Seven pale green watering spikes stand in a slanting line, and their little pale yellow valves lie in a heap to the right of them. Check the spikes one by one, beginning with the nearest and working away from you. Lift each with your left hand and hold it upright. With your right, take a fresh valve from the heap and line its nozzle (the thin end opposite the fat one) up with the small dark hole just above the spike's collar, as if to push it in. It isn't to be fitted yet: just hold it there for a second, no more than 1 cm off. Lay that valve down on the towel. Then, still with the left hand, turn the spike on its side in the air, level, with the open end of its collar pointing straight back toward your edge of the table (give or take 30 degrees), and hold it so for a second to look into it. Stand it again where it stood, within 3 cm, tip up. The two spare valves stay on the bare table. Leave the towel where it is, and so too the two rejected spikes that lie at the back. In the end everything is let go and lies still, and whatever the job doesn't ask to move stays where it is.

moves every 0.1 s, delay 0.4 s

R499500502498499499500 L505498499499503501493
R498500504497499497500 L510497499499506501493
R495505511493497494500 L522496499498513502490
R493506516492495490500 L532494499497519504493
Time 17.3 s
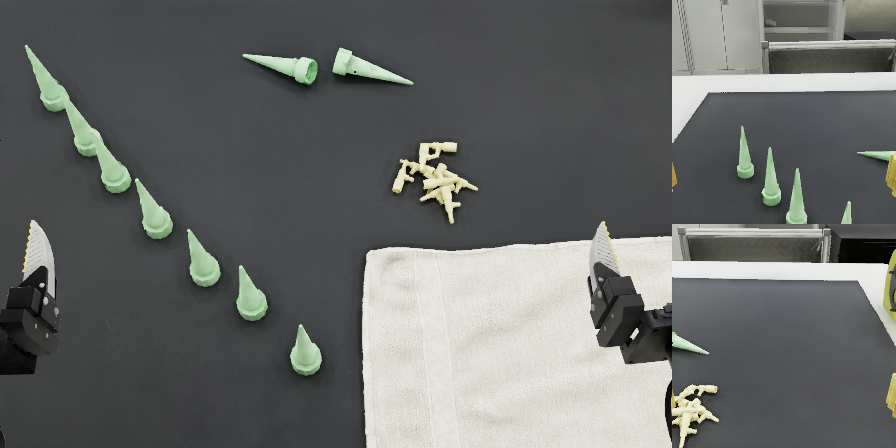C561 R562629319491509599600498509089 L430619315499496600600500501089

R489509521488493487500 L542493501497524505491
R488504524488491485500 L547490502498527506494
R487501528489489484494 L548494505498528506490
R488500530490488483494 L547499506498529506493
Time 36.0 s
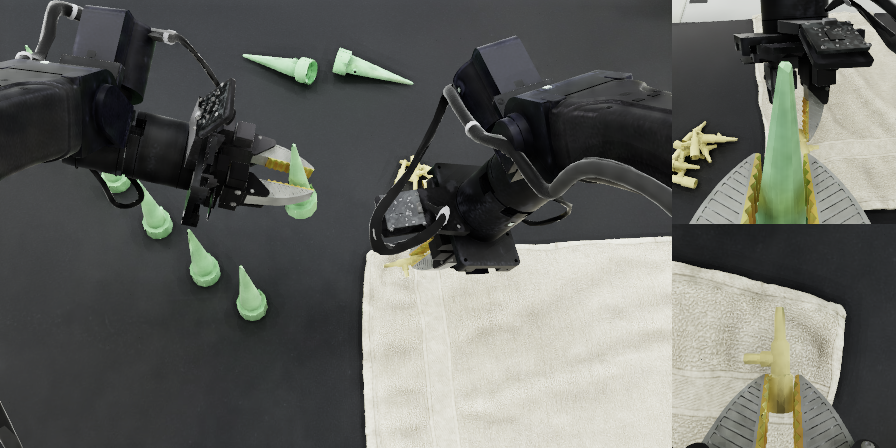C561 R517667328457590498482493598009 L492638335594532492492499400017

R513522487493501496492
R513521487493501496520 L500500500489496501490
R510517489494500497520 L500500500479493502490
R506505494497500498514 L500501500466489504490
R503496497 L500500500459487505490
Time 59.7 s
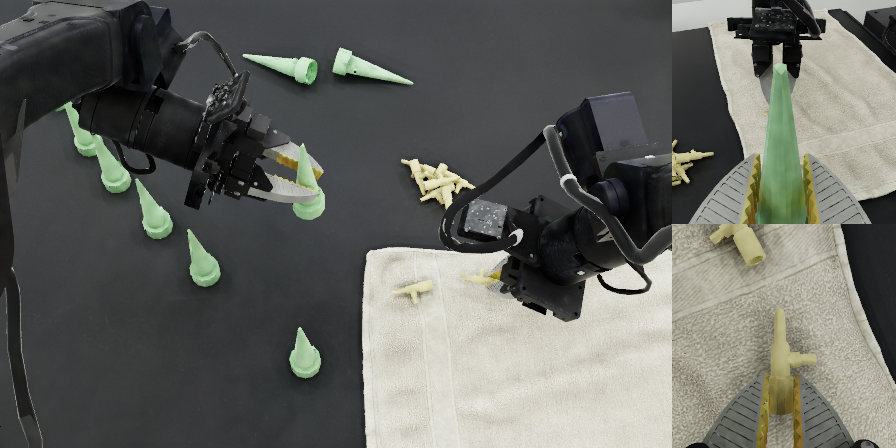C561 R536672324461591513530499595008 L494639334591532474473500404017

R502505491498500502520 L500500499490497504490
R502505491498500502520 L500500499479493507490
R501499493499500502514 L500500500468489511490
R500494496 L500500500460487513490
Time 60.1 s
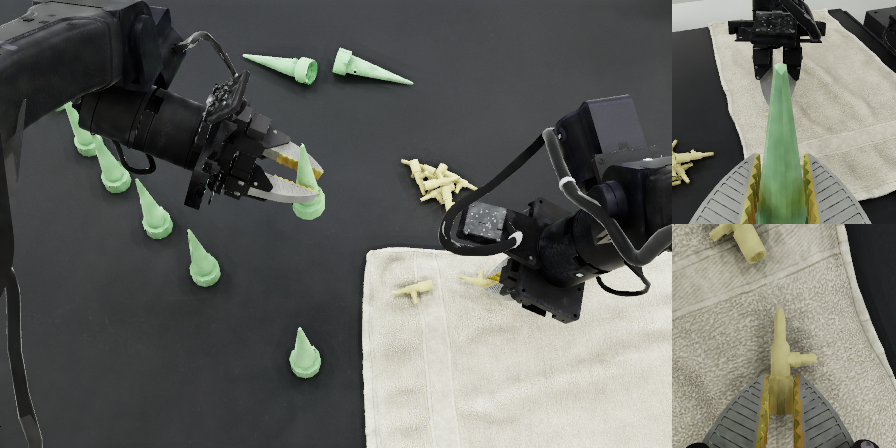C561 R536672324461591513530499595008 L494639334591532474473500404017

R500484498 L500500500461487513490
R500478500 L500500501466488511490
R500472505503500501500 L500501501472490509490
R499472511505500501500 L500501501477492508490
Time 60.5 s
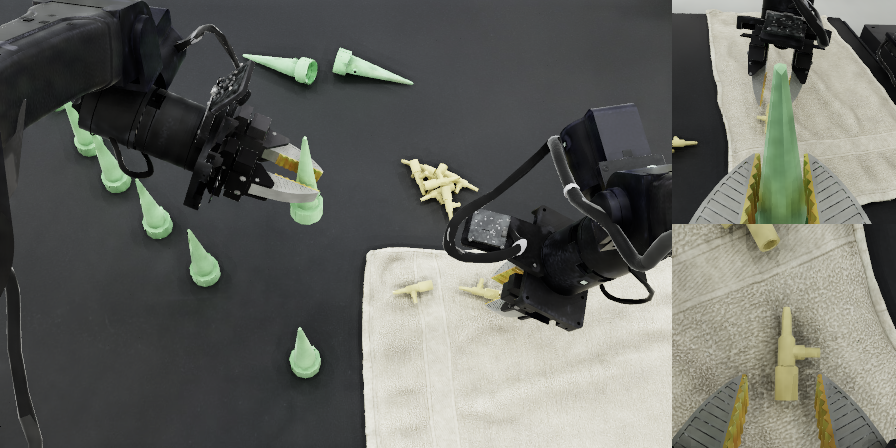C561 R537673322460591512530501595027 L494639334591532474480480404017

R499474513506500501500 L501500501483494506490
R499476512506500500500 L500500501483494506490
R499477511505500500500 L500500501482493506490
R499477511505500500500 L500500501481493507490
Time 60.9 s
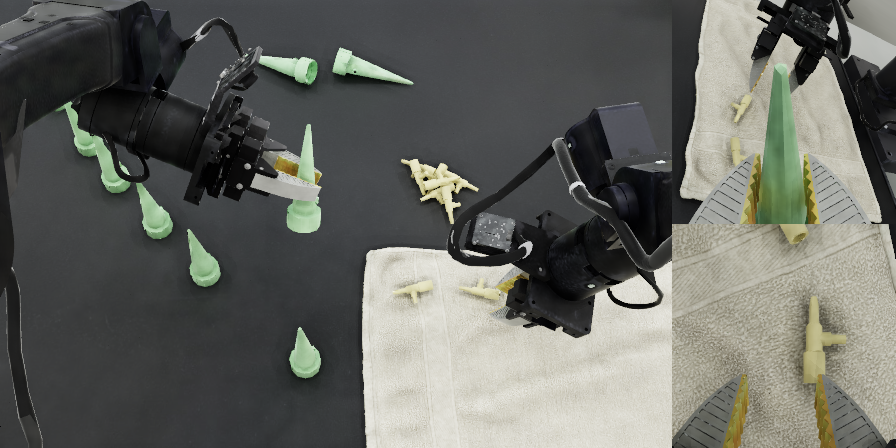C561 R537671319460591508530505595027 L494639334591532473493448415017

R499477511505500500500 L500500500480493507490
R499479510505500500500 L500500500482494506490
R499481511506500500500 L500500500475491509490
R499484510505500500500 L500500500466488511490
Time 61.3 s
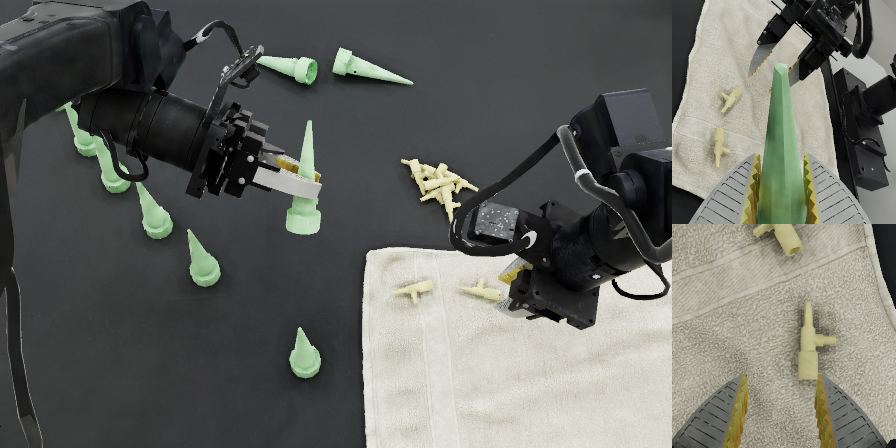C561 R537667320460591508530505595027 L494639334591532473501433425017

R500485509505500500500 L501500500459485514490
R499486509505500500500 L500500500455484515490
R499486509505500500500 L500499499457485514490
R500489508504500500500 L500498500460486513490
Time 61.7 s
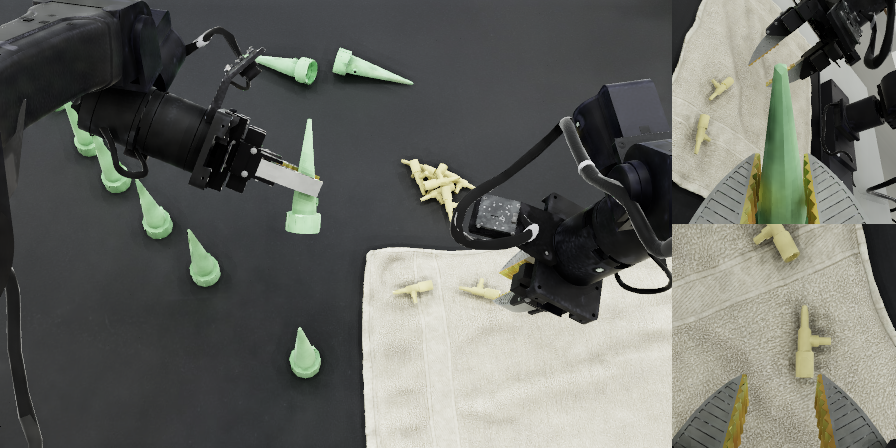C561 R537665320460591508530505595027 L494639334591532473511419442017

R500494504 L500498500473490509490
R500498501 L500498500484494505490
L501498500492497503490
L501498500497498501490
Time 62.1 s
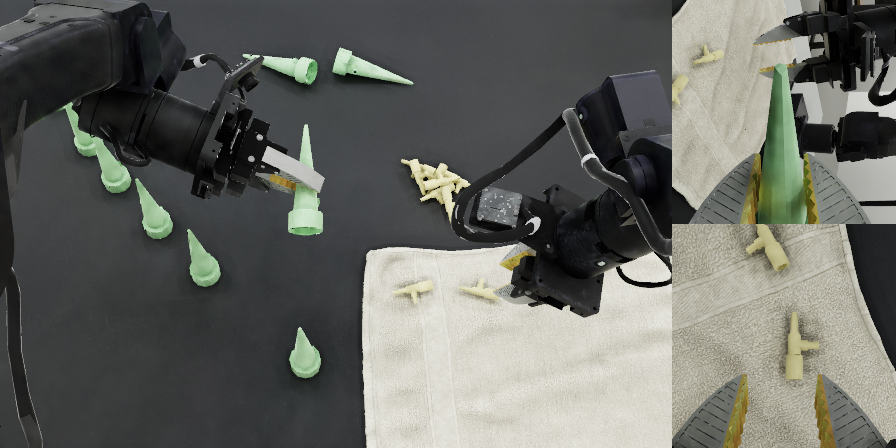C561 R537662322459591511530502595027 L494639334591532473528406482017

L501497500
L500497499
L500496499
L500496500
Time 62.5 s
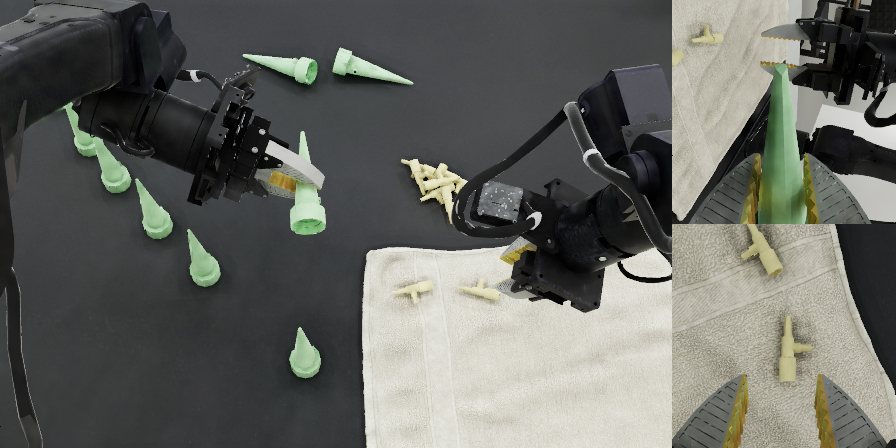C561 R537661322459590512530501595027 L494640334591532473533406502017

L500496500
L500497500
hold
hold
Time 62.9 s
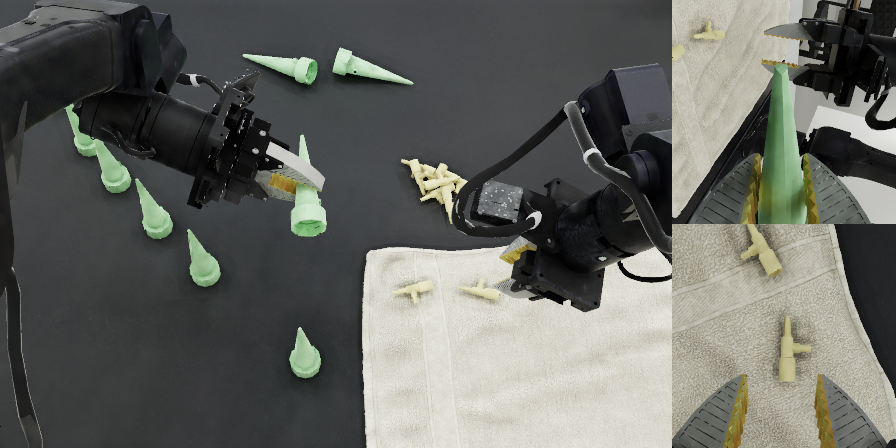C561 R537661322459590512530501595027 L494640334591532473534406505017

hold
hold
L498500499503500500490
L497500498506500500490
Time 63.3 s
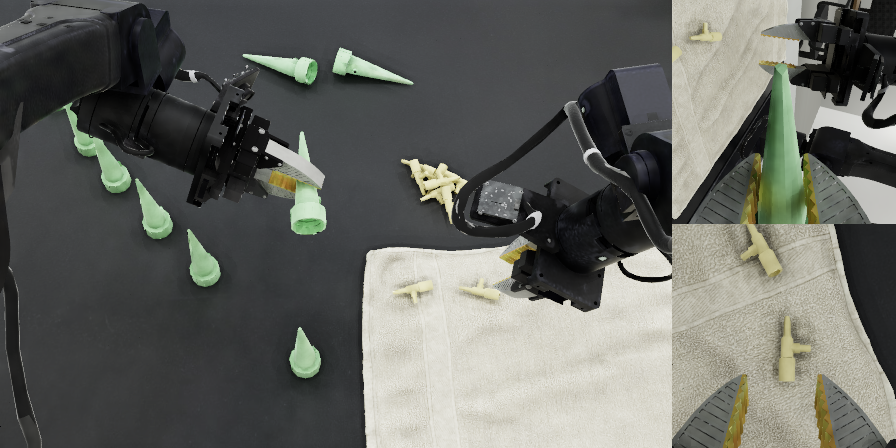C561 R537661322459590512530501595027 L494639334591532474534406504017

L492500495513500501490
L488501494518499502490
L484503492521498504490
L482505492522498504490
L480509494522497505490
L479513496522496505490
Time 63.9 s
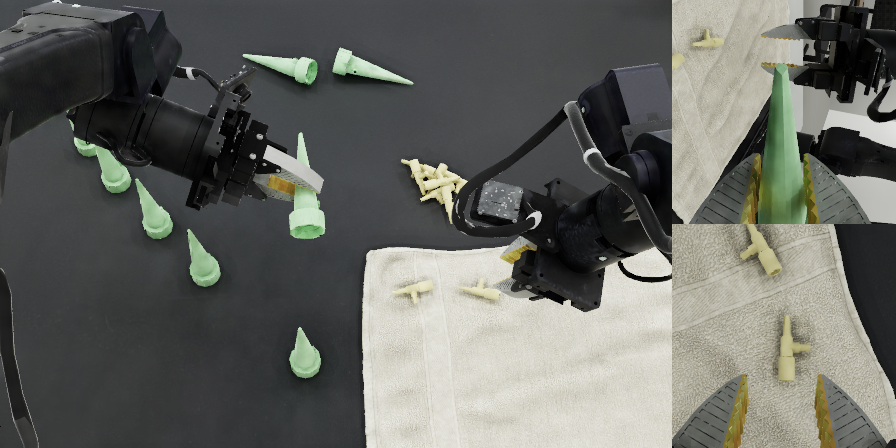C561 R537661322459591512530501595027 L493639333591533476533406497017

L480516496523496505490
L481517496523496505490
L482518497523497505490
L482520498522497506490
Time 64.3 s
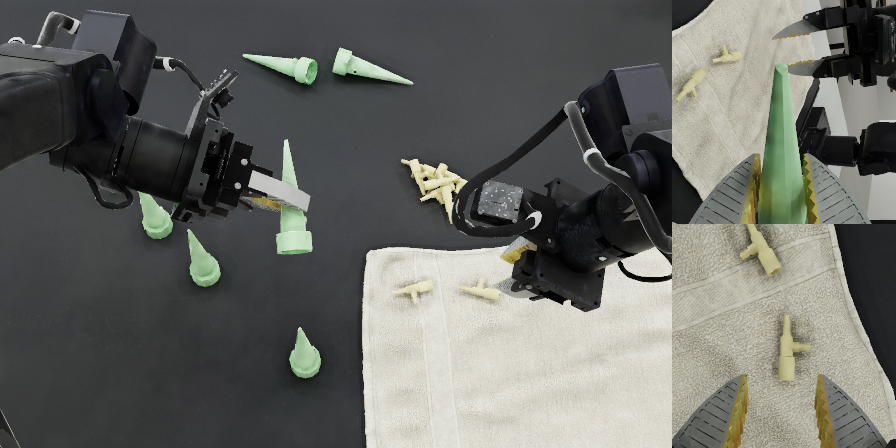C561 R537661322459591512530501595027 L490639329591540488535412469017

L483521499523496506490
L484522500523496505490
L484522499523496505490
L484523499522496505490
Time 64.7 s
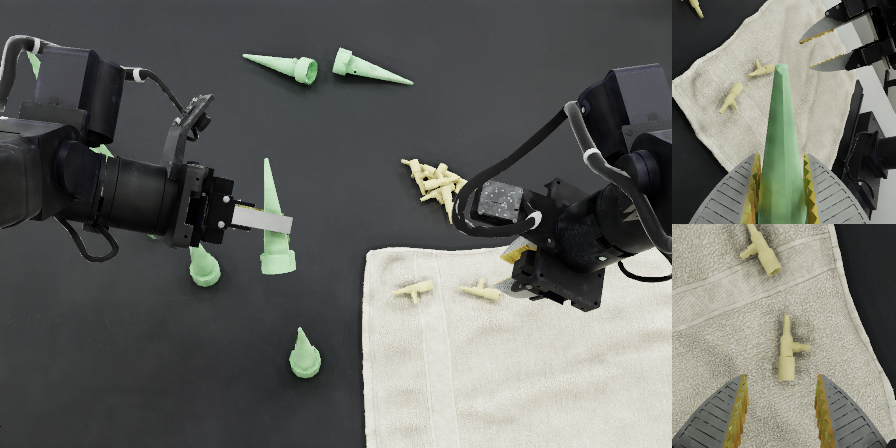C561 R537661322459591512530501595027 L486642326590544502538425447017

L485523499522496506490
L485523500522495506490
L486523501522495506490
L486524502521495505490
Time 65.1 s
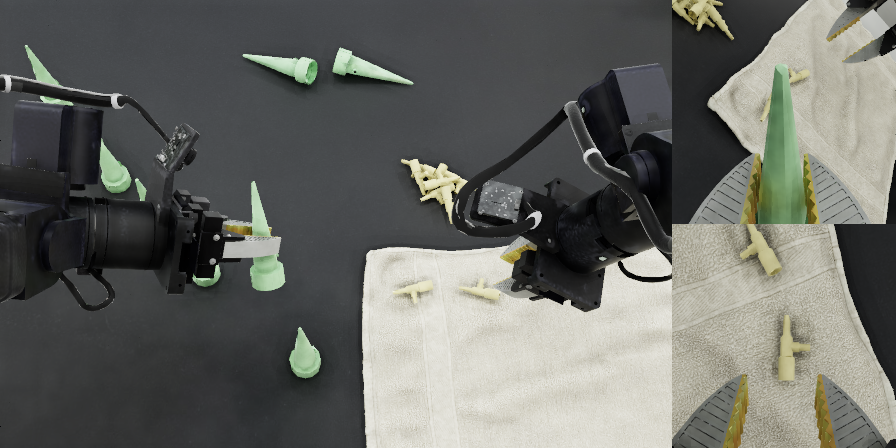C561 R537661322459591512530501595027 L483647325588543517541444428017

L488525503520495505490
L488529502517495506490
L489533501513494506490
L491533502512494506490
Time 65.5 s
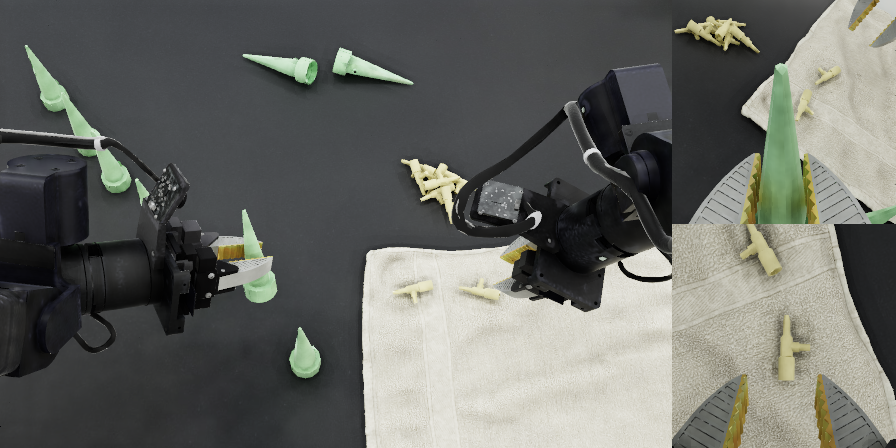C561 R537661322459591512530501595027 L481651323587538531544469416017

L492538502506495505490
L492543502502496505490
L493541502498496504490
L494536501497497504490
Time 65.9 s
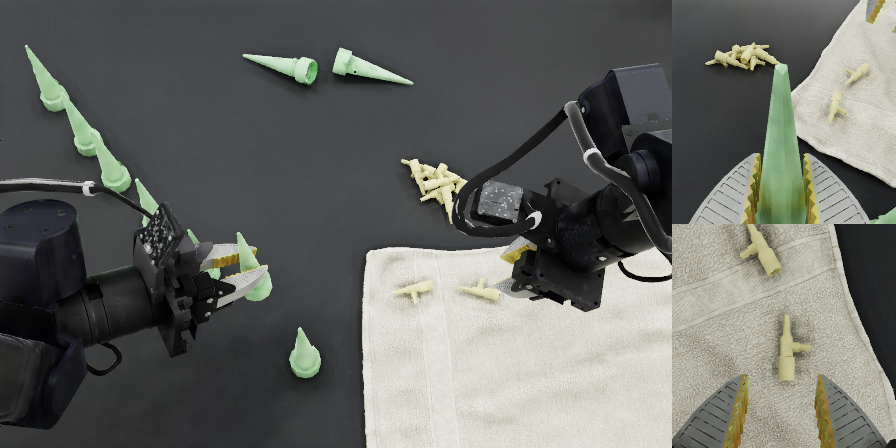C561 R537661322459591512530501595027 L480654324585530543547493412017

L494526502497497503490
L495518503498497503490
R500500501 L495513504498497503490
L495511504499497503490
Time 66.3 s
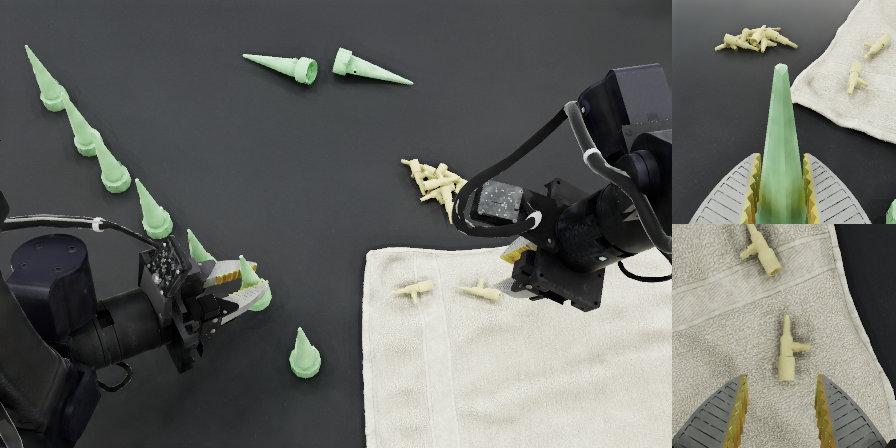C561 R537661322459591512530501595027 L479663324584528546548500412017

R497501507497504499500 L495511504499497503490
R495502513495508498500 L495511504498497503490
R492505522491515496500 L496509504499497502490
R490511524487520495500 L498506503
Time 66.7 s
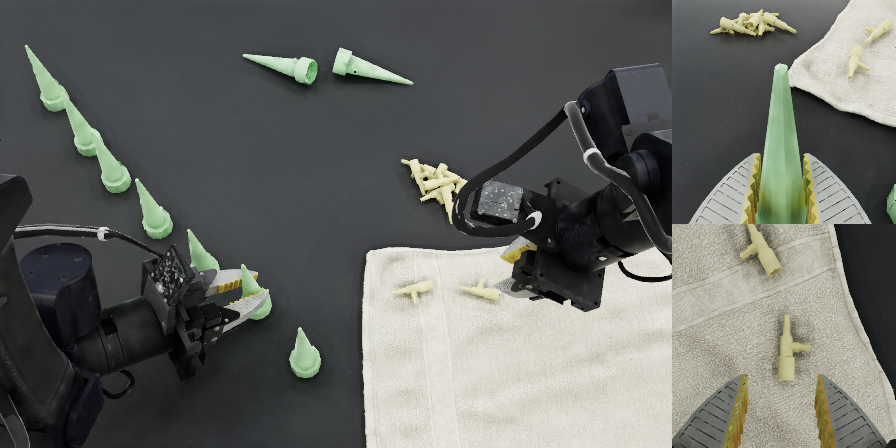C561 R537661322459591512530501595027 L479666323584529546548499412017

R489513527486524494500 L498503503500499501526
R490513528486527493500 L499499503501500500526
R490513529487528492500 L498499502500500500519
R490513530488529491500 L496498500
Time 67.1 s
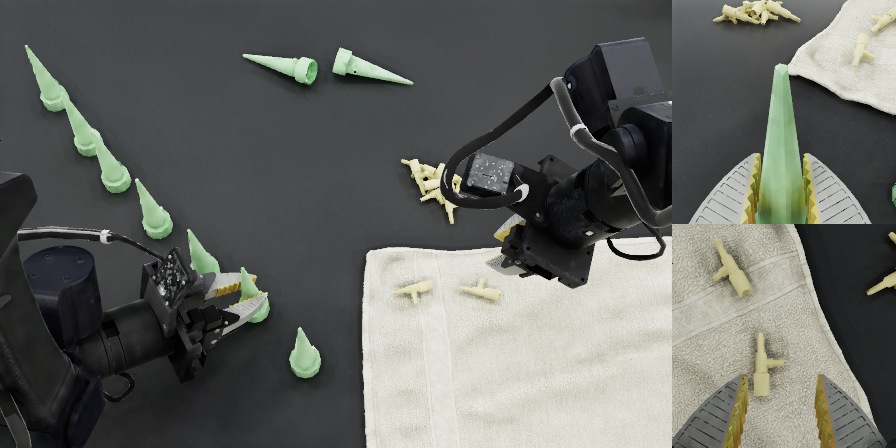C561 R535659328462592513537502593027 L478669323582532547550499413017

R490514530489529491500 L488494495
R491514530490529491500 L481489490
R491515530491530491500 L473482489503500497500
R492515529492529490500 L470480489505501496500
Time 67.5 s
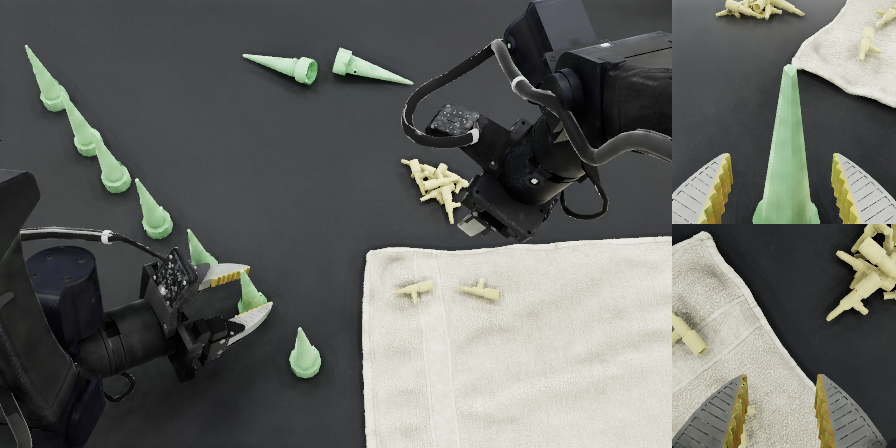C561 R530660339471595510557509582027 L478669324582533547550499414041

R495515519494522492500 L481484490504502496500
R496515516496520493500 L486485496505503496500
R497514515496518493500 L489487501504503496500
R495514516497517493500 L486488506504501496500
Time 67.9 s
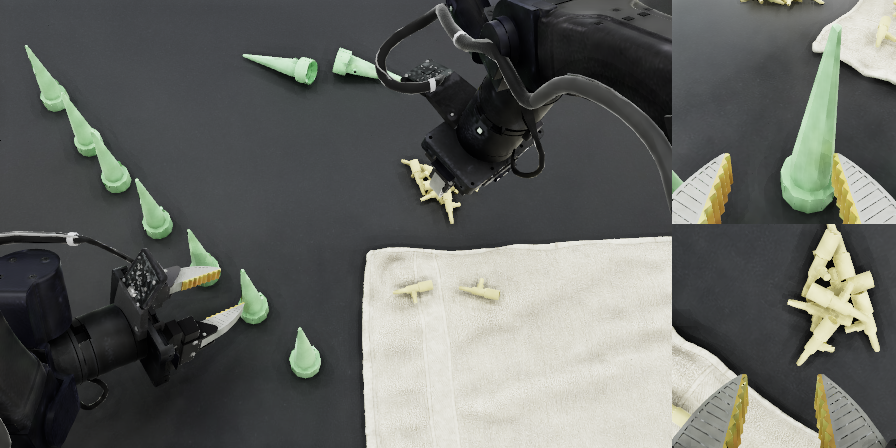C561 R525661349481598509577510563027 L469668323579534551555497417041

R496515512497514494500 L490486508506502496500
R498515508497512495500 L492487506505502496500
R498515506497510495500 L494489504504502496500
R498515505497508496500 L495491504503502497500
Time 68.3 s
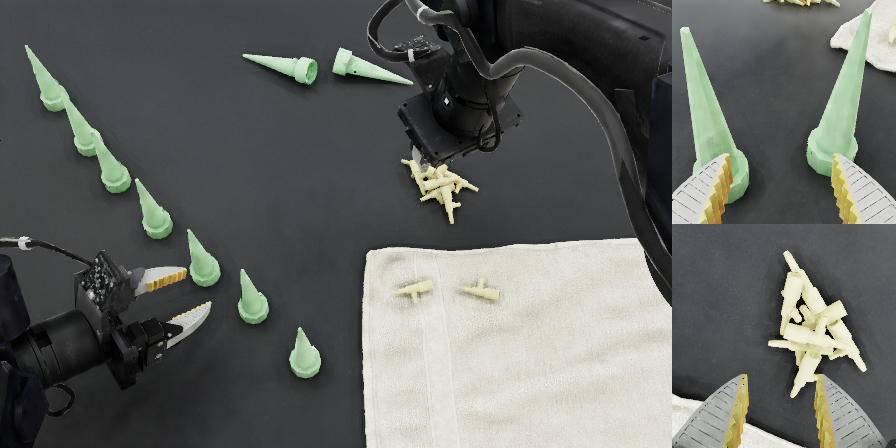C561 R523662356488599509588507547027 L462667323578532554558497418041

R498515504497507496500 L496492503502502497500
R498515504497507496500 L496493503501501497500
R498515504497506496500 L496493503502501497500
R498516503497506496500 L496493503501501497500
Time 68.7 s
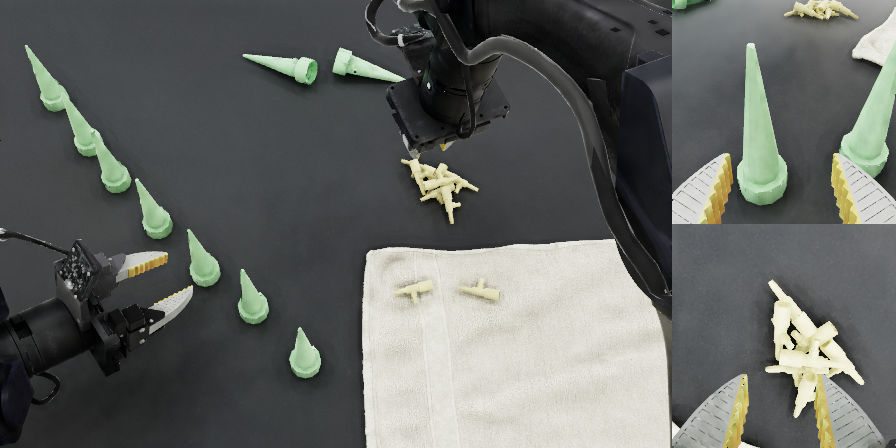C561 R522662360492599510593504537027 L458665326577529556559499419041

R499516501497504496500 L499494501501502497500
R500515499497503497500 L501495499500502497500
R500515498497502497500 L502496498500503497500
R500514497497501497500 L502496498500502497500
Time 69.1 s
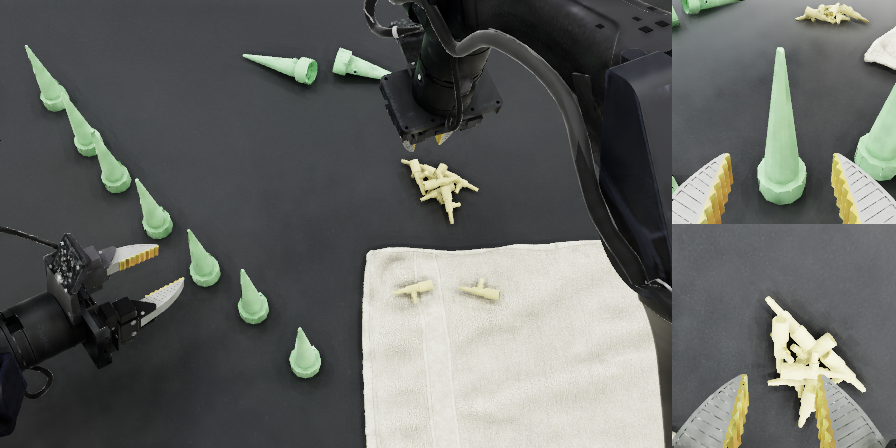C561 R521662362494599510595503531027 L456664328577527558560500420041

R500515497497501497500 L502496497500502498500
R500515497497501497500 L502497497499502498500
R500513497498500498500 L501497497
R500507499 L501497499
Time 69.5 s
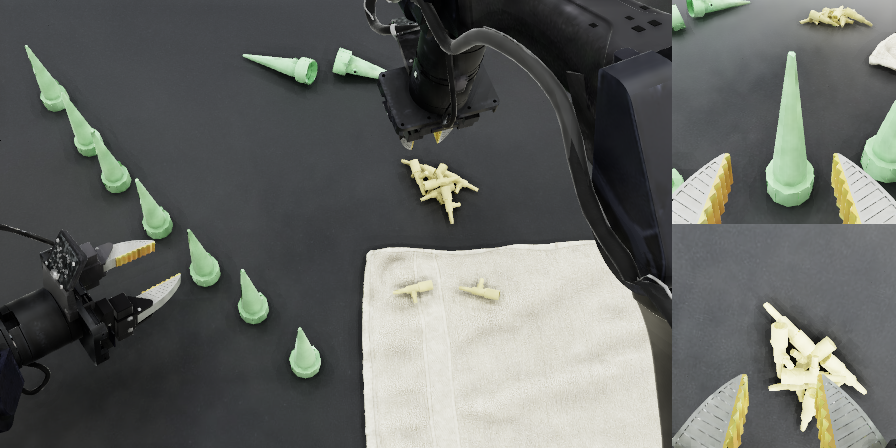C561 R521662363495599510596502529027 L455663329577527558560500420041

R500502499 L500496500
R500502499 L500497501
R500502499 L500497501
R500502499 L500498501
